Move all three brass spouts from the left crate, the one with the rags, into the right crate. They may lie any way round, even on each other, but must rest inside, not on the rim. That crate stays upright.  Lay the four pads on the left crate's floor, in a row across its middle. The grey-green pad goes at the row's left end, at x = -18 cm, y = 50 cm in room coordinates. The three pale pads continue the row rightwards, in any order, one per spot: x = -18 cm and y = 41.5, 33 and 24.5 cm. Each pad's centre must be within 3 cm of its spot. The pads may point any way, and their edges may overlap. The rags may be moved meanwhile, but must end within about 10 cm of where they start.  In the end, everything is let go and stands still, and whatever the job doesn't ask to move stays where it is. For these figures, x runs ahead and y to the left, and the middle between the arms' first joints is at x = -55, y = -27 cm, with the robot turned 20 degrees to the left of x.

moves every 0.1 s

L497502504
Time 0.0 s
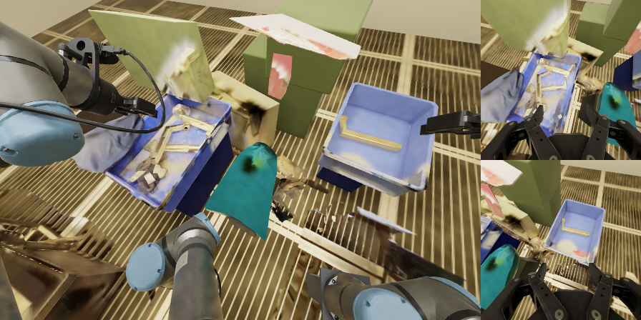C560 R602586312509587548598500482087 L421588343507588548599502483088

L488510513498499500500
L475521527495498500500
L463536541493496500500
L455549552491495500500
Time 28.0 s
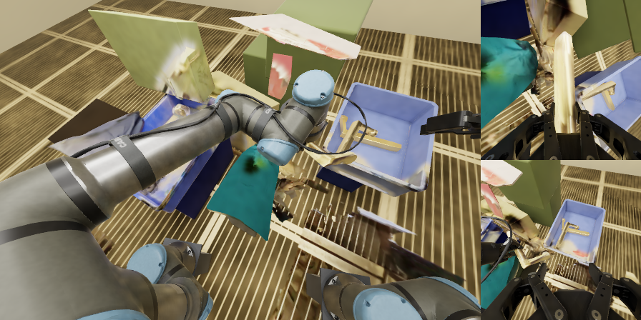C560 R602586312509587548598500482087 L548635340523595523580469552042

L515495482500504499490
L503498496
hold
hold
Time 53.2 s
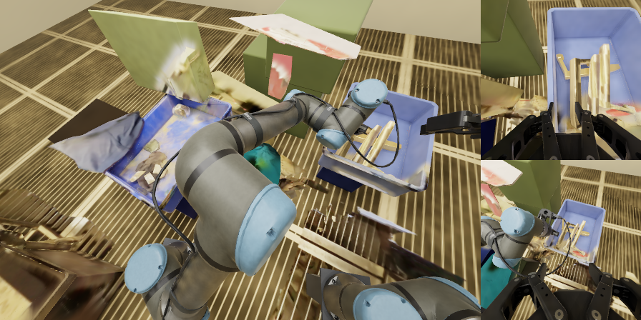C560 R602586312509587548598500482087 L590653371526590534583497444048

L396443504
L401453495500500501500
L415464490
L434475488
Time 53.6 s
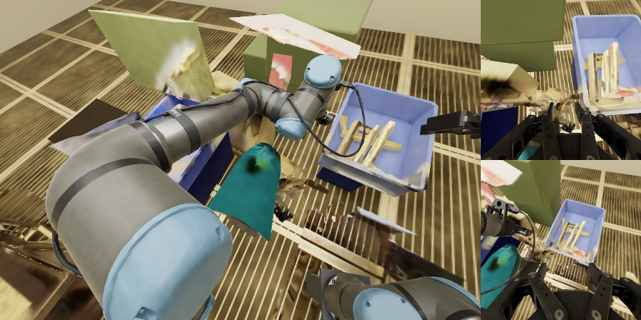C560 R602586312509587548598500482087 L556637370526591534583498444048

L459486491
L482495496
L495499499
hold
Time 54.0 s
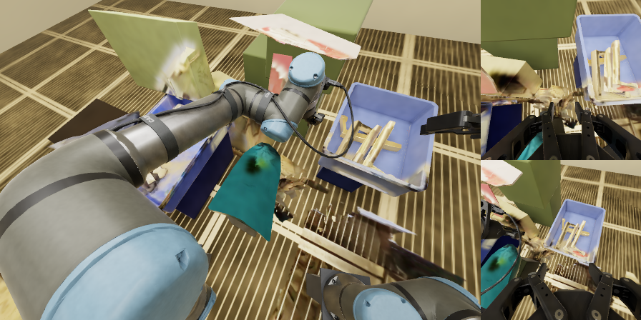C560 R602586312509587548598500482087 L549634368526590534583498444048

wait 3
L496501504
L483504512500500501500
L464509525500499503500
L442515536500499506500
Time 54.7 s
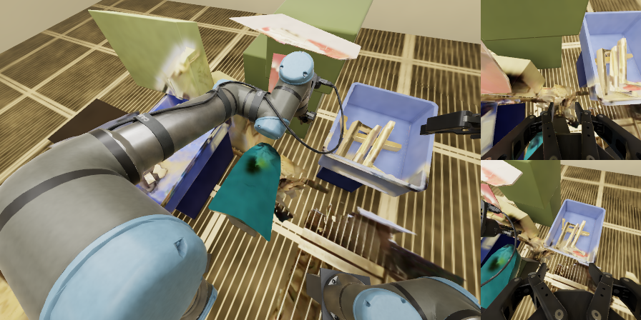C560 R602586312509587548598500482087 L540637373523591534583499444048

L422520545500498507500
L403524548499498509500
L386526548498498509500
L372529543497499510500
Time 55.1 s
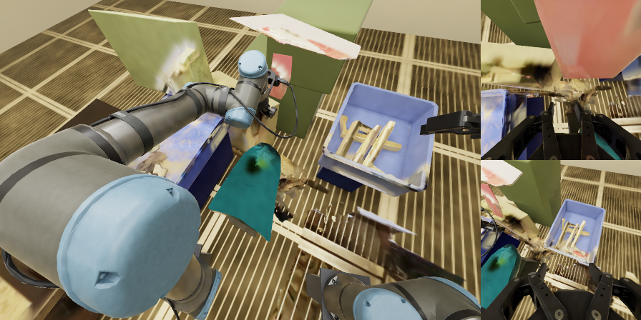C560 R602586312509587548598500482087 L505645390513594533584508446048

L359531534496499510500
L351533522495498510500
L346533508494498509500
L402521500496499505500
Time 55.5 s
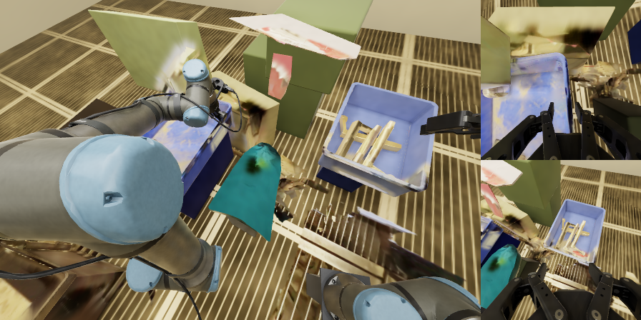C560 R602586312509587548598500482087 L452657397501596527584514447048

L402521490495499504500
L393524480494499504500
L404522481494499504500
L411520473494500503500
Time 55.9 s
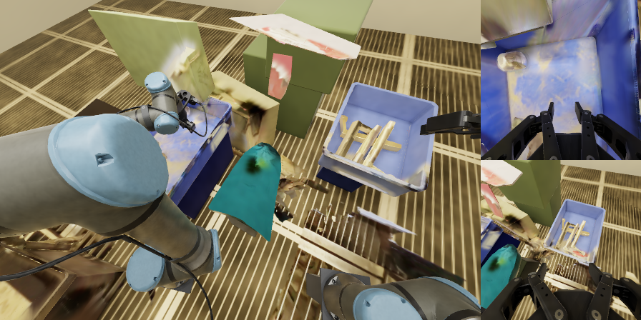C560 R602586312509587548598500482087 L419665391496598520583514447048

L406522461493500503500
L377530440491499502500
L393527435492499501500
L408525432493499499500
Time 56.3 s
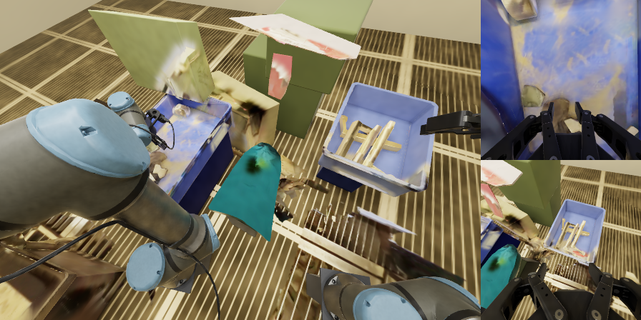C560 R602586312509587548598500482087 L380674371494599510584510446048

L423522433493500499500
L438520436494500498500
L452516443495500498500
L465513452497499498500
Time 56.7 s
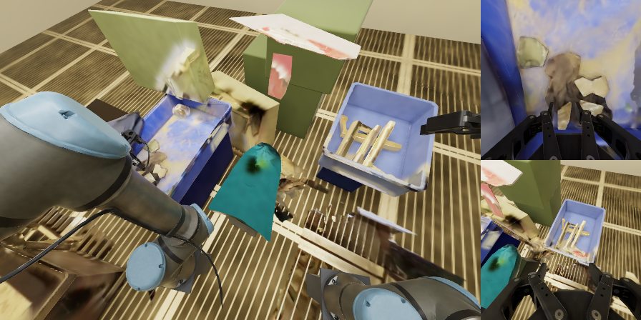C560 R602586312509587548598500482087 L358681349497600503584504446048

L476509465
L486506479499500499500
L494503491
L498501498
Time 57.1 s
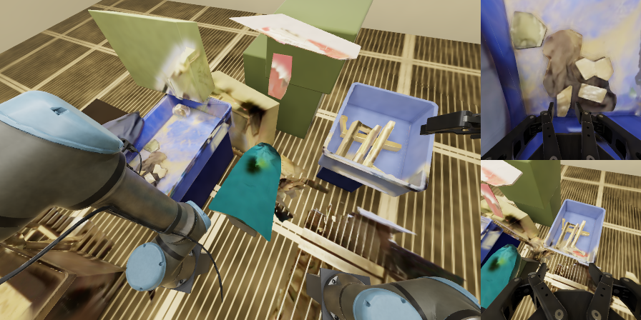C560 R602586312509587548598500482087 L353683341498600502584503446048

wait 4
L500504500
L500508500
L499510500
L500510499
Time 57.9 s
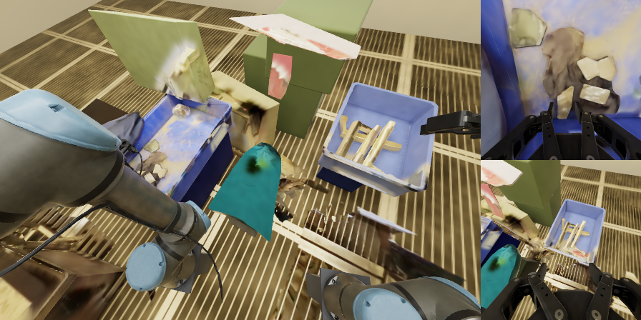C560 R602586312509587548598500482087 L353685342498600502584503446048

L500507499
L501507499
L500507499
L500508499
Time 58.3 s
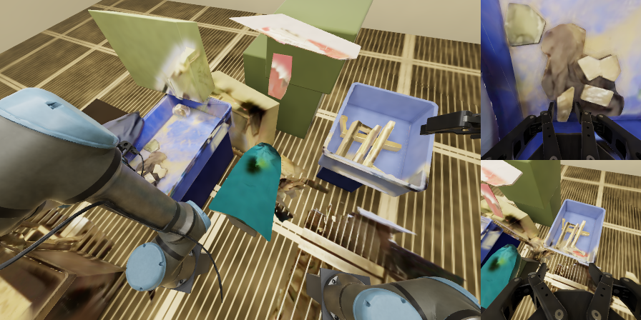C560 R602586312509587548598500482087 L353688341498600502584503446048

L500505500
L500502500
hold
hold
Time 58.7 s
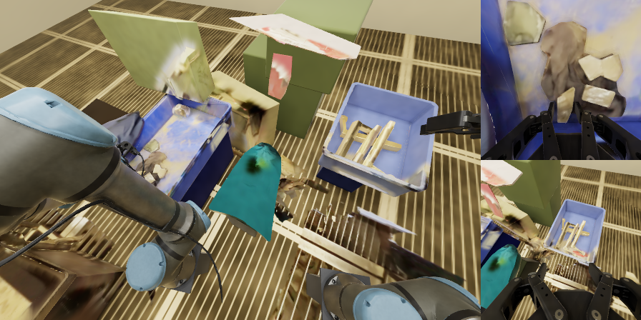C560 R602586312509587548598500482087 L353689341498600502584503446048

L501501500500500500460
L501501500500500500460
L501501500500500500460
L501500500500500500468
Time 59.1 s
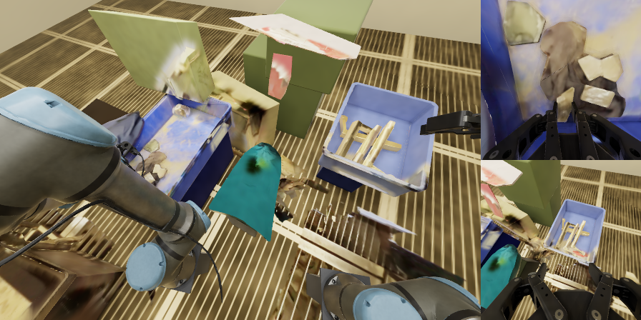C560 R602586312509587548598500482087 L353689341498600502584503446031

L501500500499500500470
L501500500500500500470
L501500499500500500471
hold
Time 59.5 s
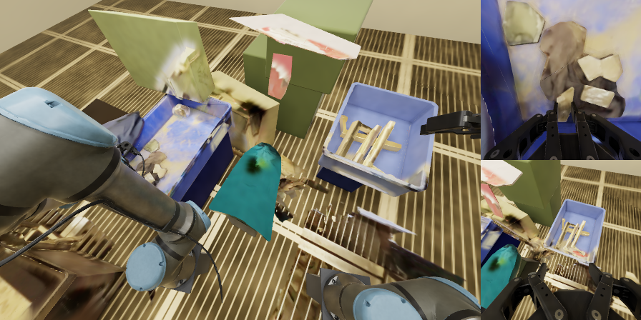C560 R602586312509587548598500482087 L353689341498600502584503446030

hold
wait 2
L500495500
L500489500
L499484500
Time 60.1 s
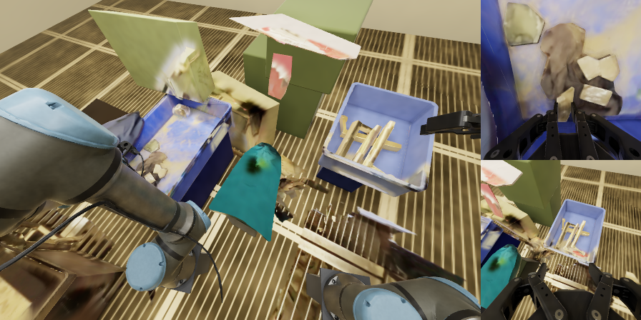C560 R602586312509587548598500482087 L353687341498600502584502446030

L499483501
L499489501
L499494501
hold
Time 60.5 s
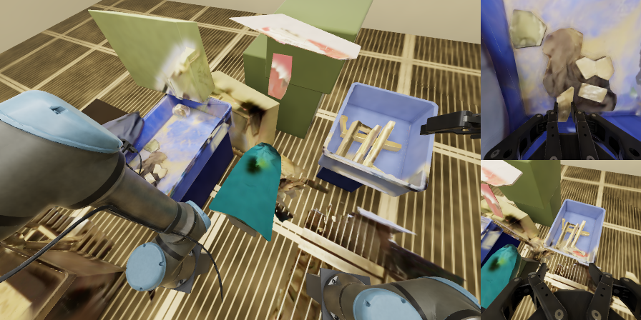C560 R602586312509587548598500482087 L353684341498600502584503446029

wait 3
L501499509
L508500531
L521502561500501500490
L538504588
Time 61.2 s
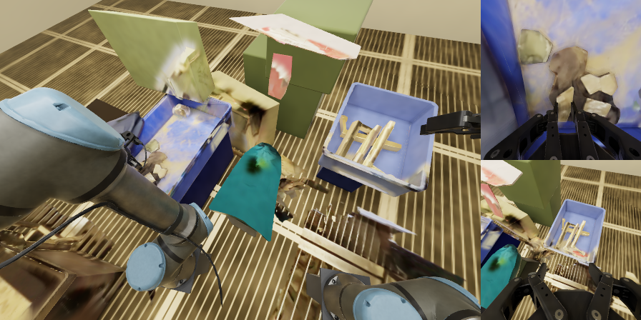C560 R602586312509587548598500482087 L358683355498600502584503445029

L556508602499502500490
L571511604
L579514594500502500490
L574513574
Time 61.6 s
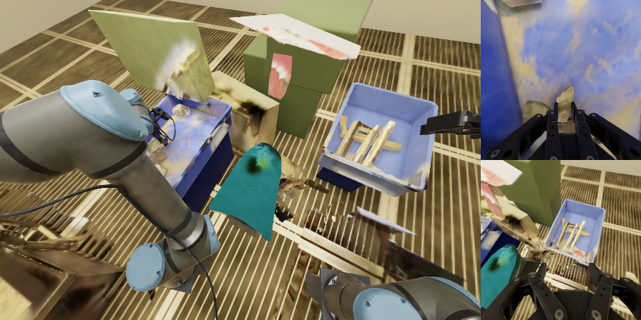C560 R602586312509587548598500482087 L382687391497600502583503444029

L553510546
L525505520
L506503504
L500502500
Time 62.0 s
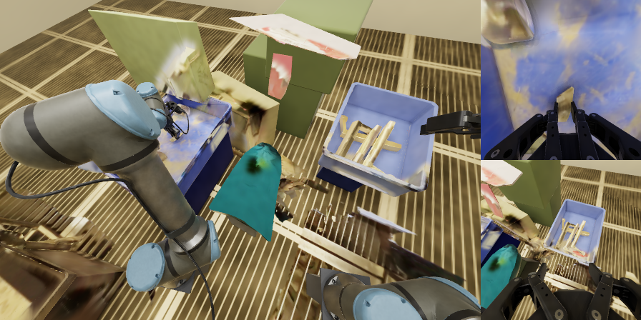C560 R602586312509587548598500482087 L392689399498600502582503443029

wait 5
L499503500
L499507500
L500510500
L500510499
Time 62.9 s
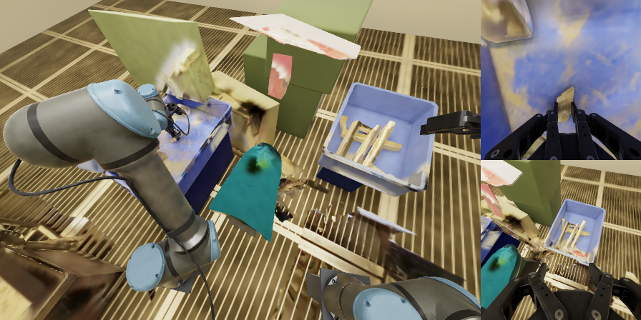C560 R602586312509587548598500482087 L392691400498600502582503444029

L500507499
L500503499
hold
L500501499499501500516
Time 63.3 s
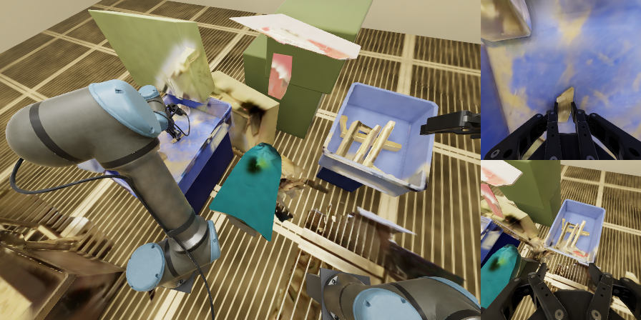C560 R602586312509587548598500482087 L392692400498600502582503443029

L500501499499501500516
L500500499499501500516
L501500499500500500510
L501495500
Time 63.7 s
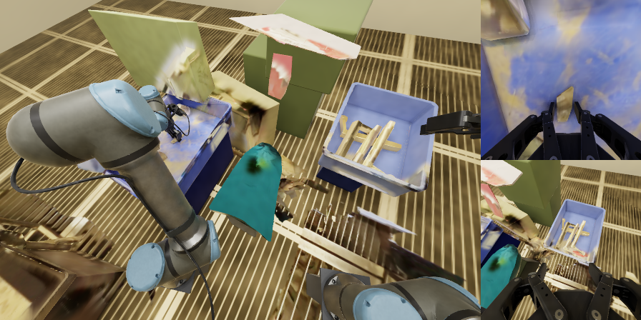C560 R602586312509587548598500482087 L392692399498600501582503443045

L501490500
L501486500
L500486500
L500486501500500500528
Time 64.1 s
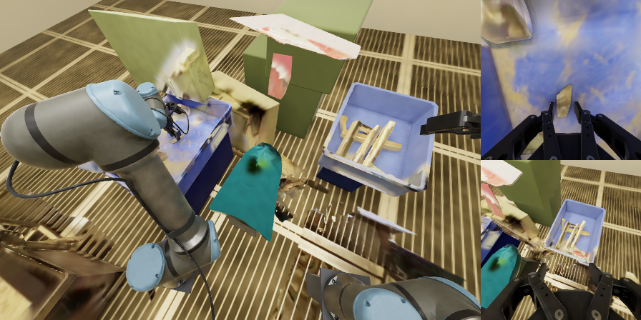C560 R602586312509587548598500482087 L392688399498600501582503443046

L500486501500500500528
L500490501500500500526
L500495500500500500513
hold
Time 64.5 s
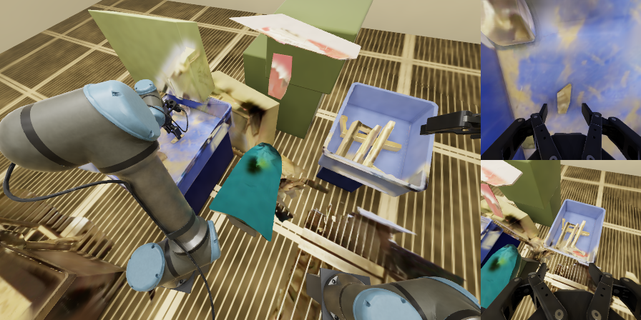C560 R602586312509587548598500482087 L392686399498600501582503443073

hold
L495498494500501500500
L482496476500503500500
L466493450500506499500
L455492425499509499500
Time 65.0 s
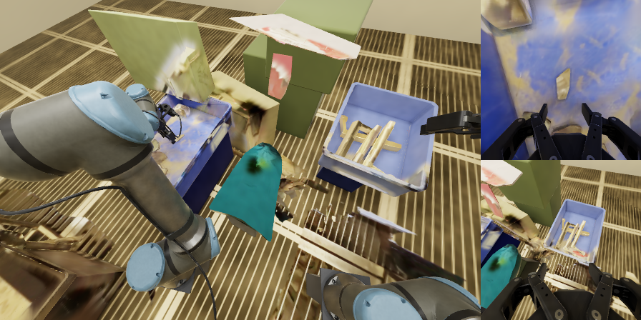C560 R602586312509587548598500482087 L385684388498600501579502439073

L454493408499511499500
L461497399499512499500
L472500400500512499500
L484503411500511499500
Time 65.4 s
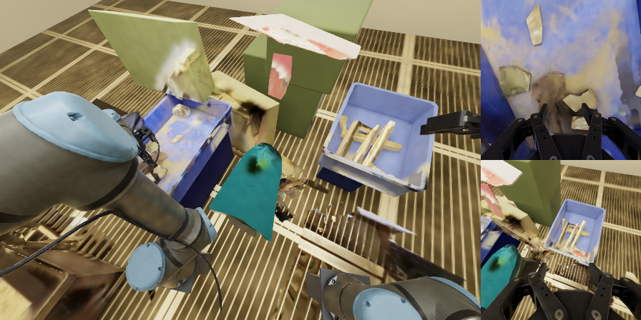C560 R602586312509587548598500482087 L372683353500600500570501428073

L493505429500509499500
L498505455500506500500
L500502480
L500501495
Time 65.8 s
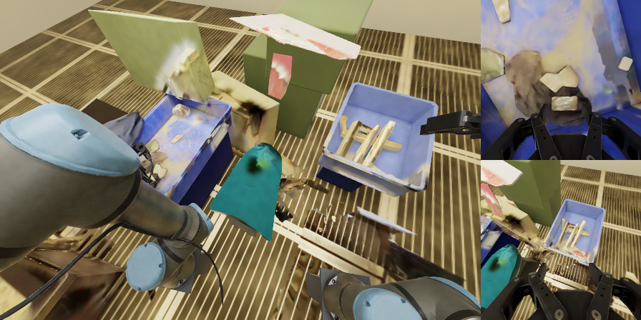C560 R602586312509587548598500482087 L371684338500600501564501423073

hold
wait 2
L500504499
L500508499
L500511499
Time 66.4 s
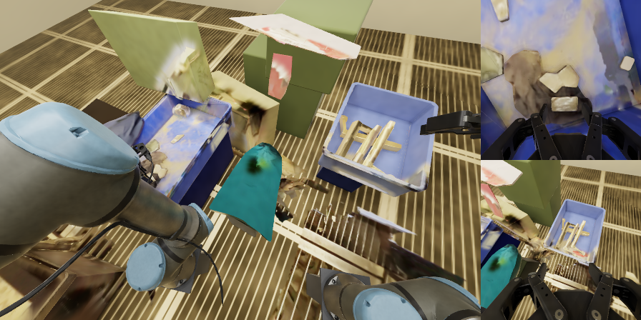C560 R602586312509587548598500482087 L371686338500600501564501423073

L499511499
L499507500
L499506500
L500506500
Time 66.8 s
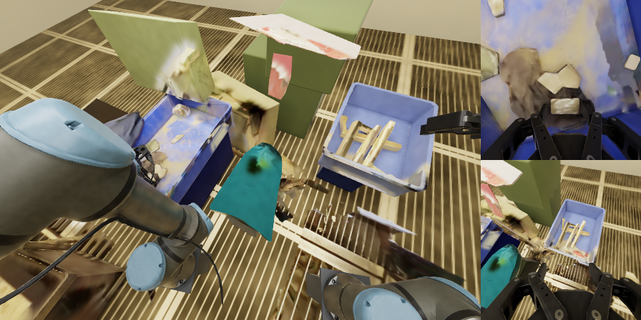C560 R602586312509587548598500482087 L370688337500600501564501423073

L500507500
L500504500
L500502500
hold
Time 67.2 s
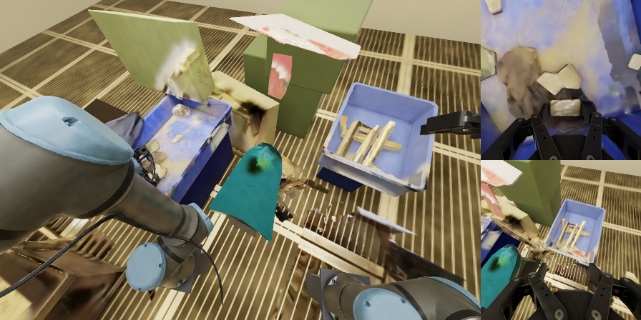C560 R602586312509587548598500482087 L370690337500600501564501423073

hold
L500500500500500500460
L500500499500500500460
L500500499500500500460
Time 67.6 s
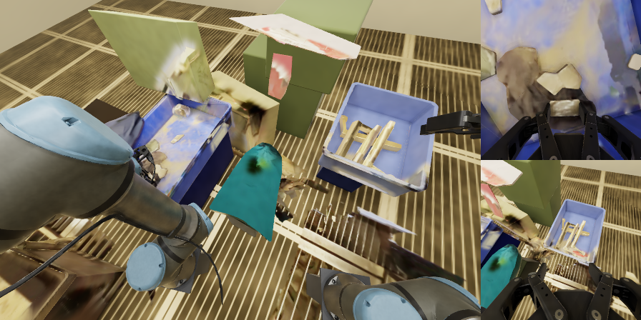C560 R602586312509587548598500482087 L370690337500600501564501423060

L500500500500500500460
L500500500499500500460
L500500500499500500460
hold
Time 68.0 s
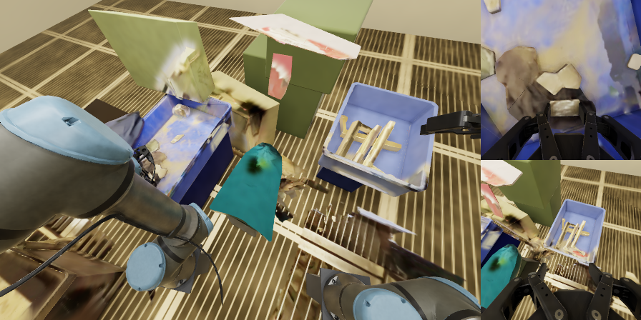C560 R602586312509587548598500482087 L370690337500600500564500423060

hold
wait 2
L500495500
L500489500
L500484500
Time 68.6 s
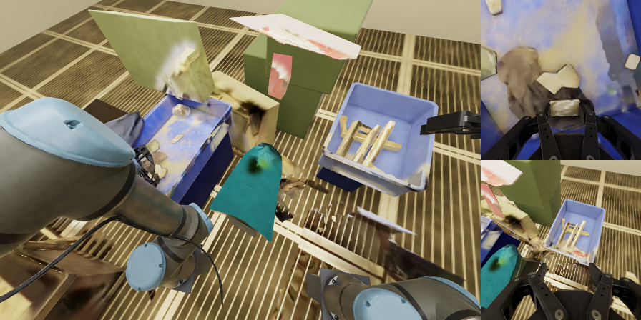C560 R602586312509587548598500482087 L370688337500600499564500423059

L500484501
L500490501
L500495501
hold
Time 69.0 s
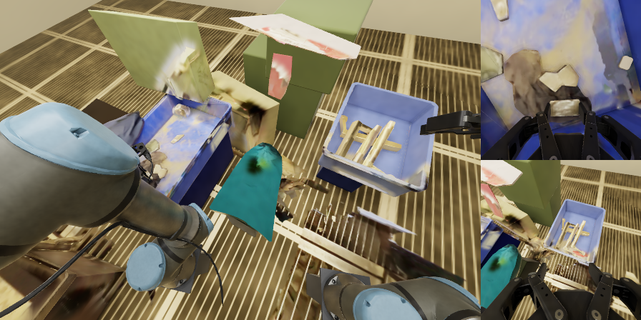C560 R602586312509587548598500482087 L370684337500600500564500424059

hold
L500499503501499500490
L503499510501497500490
L507499520501495500490
L512500531500492500490
L517500539500490499490
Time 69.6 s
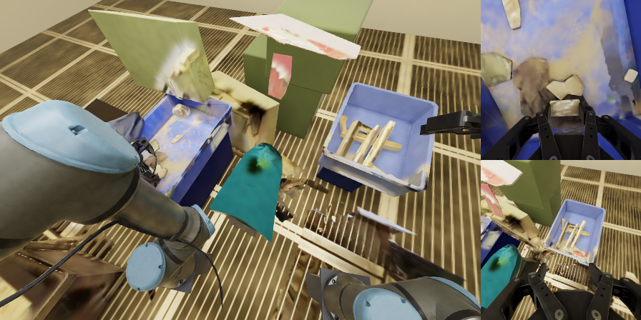C560 R602586312509587548598500482087 L373684345500600501570500428059

L522501546500488499490
L528503551500487500490
L535505554500486500490
L540506554499486500490
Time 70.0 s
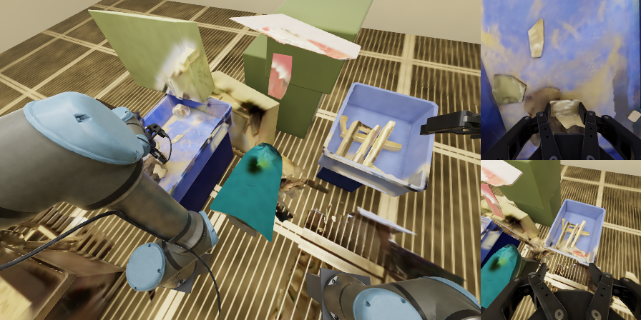C560 R602586312509587548598500482087 L384685364500600501581500441059

L544506552499486500490
L547507550500487500490
L547508544500487500490
L544509538500489500490
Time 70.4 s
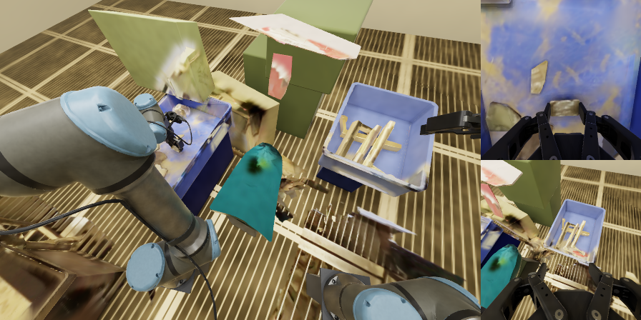C560 R602586312509587548598500482087 L400688381500600500589500455059

L539508531499490500490
L531506523500493500490
L520504513500495500490
L509502505
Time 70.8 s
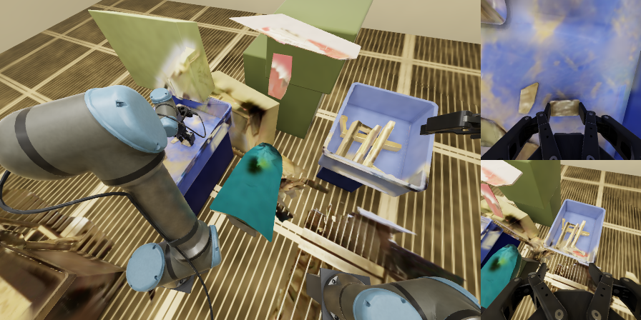C560 R602586312509587548598500482087 L411690389500600500593500463059

L502501502
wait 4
L500503500
L500507500
L500510500
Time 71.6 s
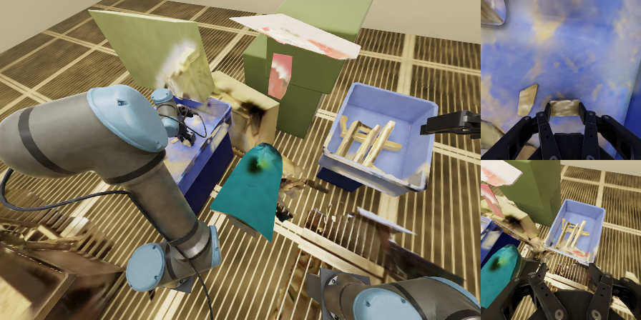C560 R602586312509587548598500482087 L411691389500600500593500463059

L500511499
L500507499
L500503498
L500501499
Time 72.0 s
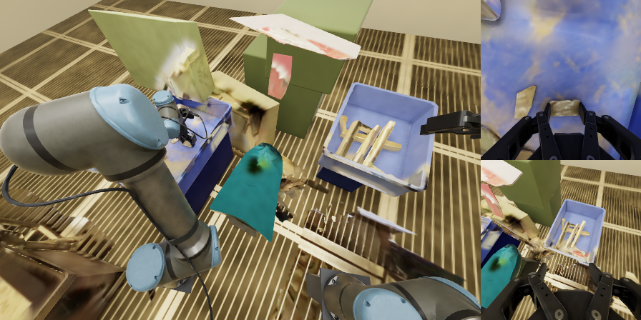C560 R602586312509587548598500482087 L411693389500600500593500463059

L500501499500501500514
L500500500500501500514
L500500499500500500514
L500500499500500500509
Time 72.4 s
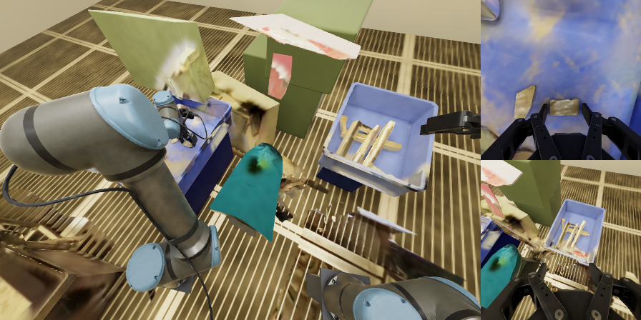C560 R602586312509587548598500482087 L411693389500600500593500463073

L500495499
L500490500
L500487500
L500486501
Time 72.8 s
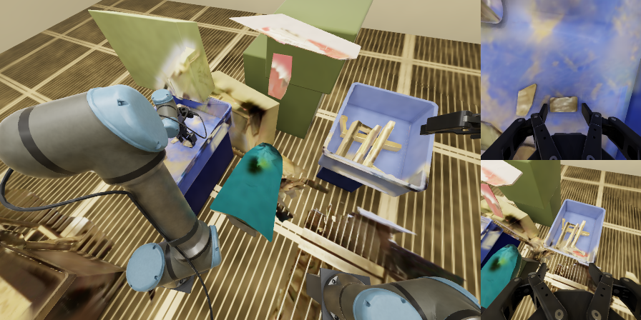C560 R602586312509587548598500482087 L411691389500600500593500462073

L500486501500500500492
L500486501500499500492
L500491501500499500493
L500495501
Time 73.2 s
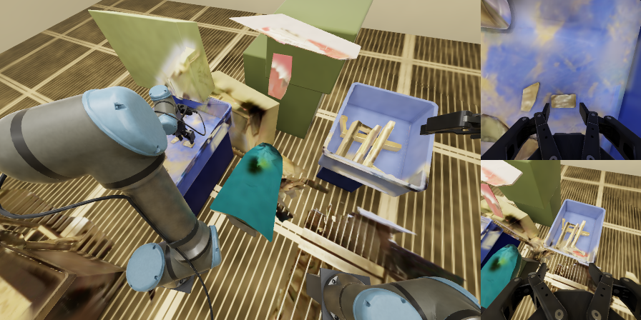C560 R602586312509587548598500482087 L411687389500600500593500463065

hold
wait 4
L498500498500498500500
L491499493500493500500
L481499485500484500500
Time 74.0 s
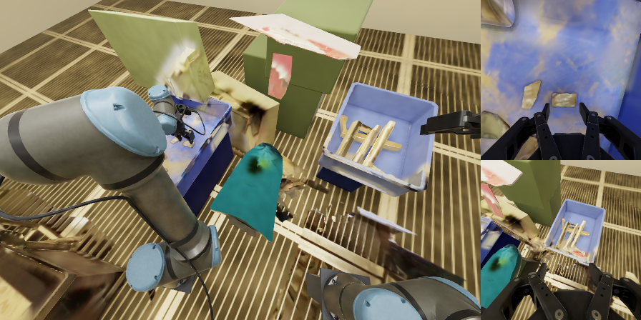C560 R602586312509587548598500482087 L409686388500600500595500468065

L472499477500476500500
L467499470500469500500
L463499464500464500500
L462499459500460500500
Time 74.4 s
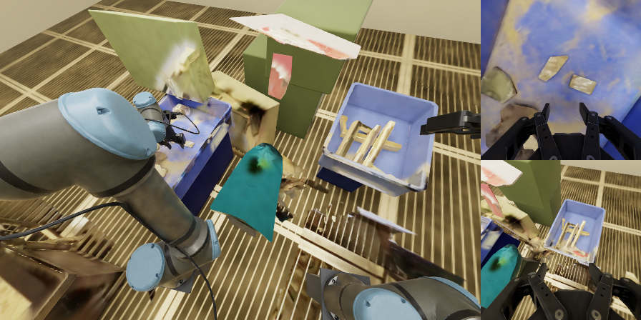C560 R602586312509587548598500482087 L397685377500600500600500507065

L463500455500457500500
L466501454500457500500
L469501454500458500500
L474502457500461500500
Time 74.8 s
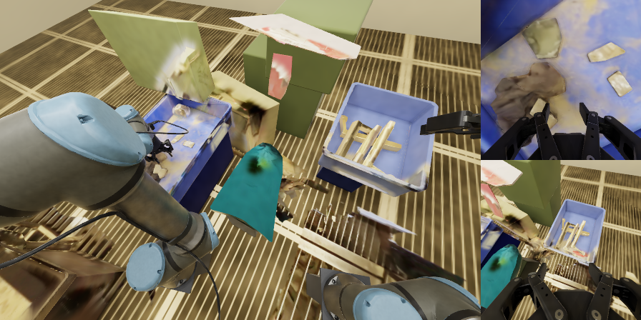C560 R602586312509587548598500482087 L385685361499600500582500557065

L479502460500464500500
L484503467500470500500
L488502474500477499500
L493502484500486499500
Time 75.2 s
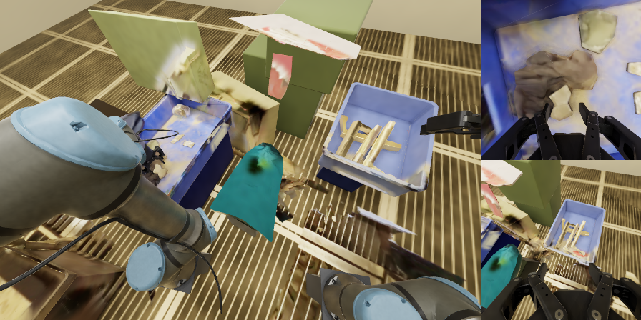C560 R602586312509587548598500482087 L379686350500600500557500582065

L497501492500493500500
L500501497
hold
hold
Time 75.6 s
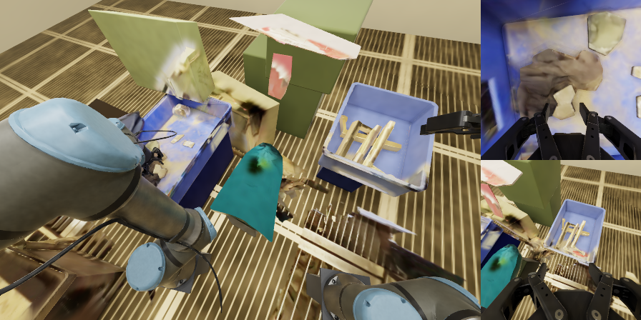C560 R602586312509587548598500482087 L379686348499600500554500584065

hold
L500504500
L500508500500502500500
L500511500
L500511499
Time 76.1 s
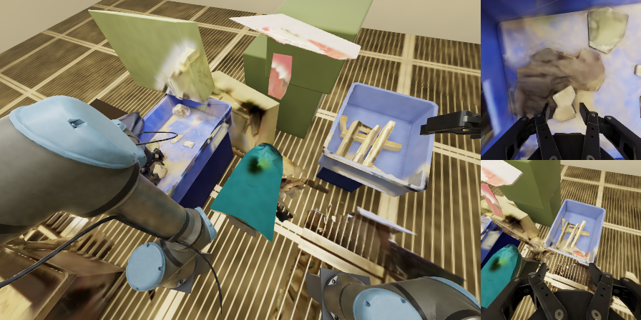C560 R602586312509587548598500482087 L379688348499600500555500583065

L500507499500501500500
L500506499
L500506500500502500500
L499507500
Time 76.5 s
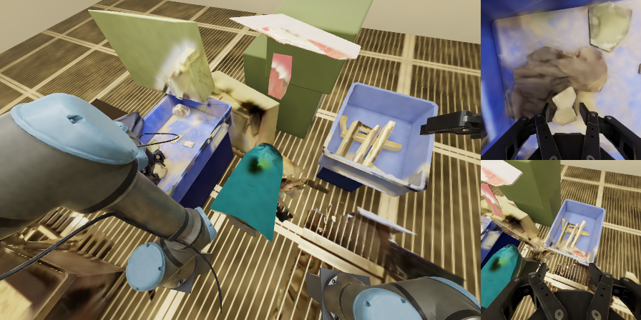C560 R602586312509587548598500482087 L379691348499600500557500582065

L500505499
L500502499
hold
hold
